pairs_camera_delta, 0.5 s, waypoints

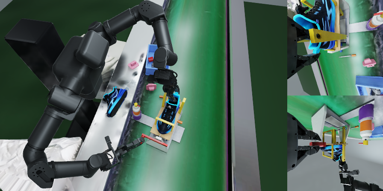R -8 265 1038, 87 -43 25, -1 -52 -85, 20. L 200 6 1078, 41 45 79, 40 -87 29, 49. Camera 1197, -1 -52 -86

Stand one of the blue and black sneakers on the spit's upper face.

R: position x=+0 y=+0 z=+0 grip=-20 | L: position x=-4 y=-52 z=-68 rotation rx=-0.9 ry=-3.0 rz=-1.3 grip=-9
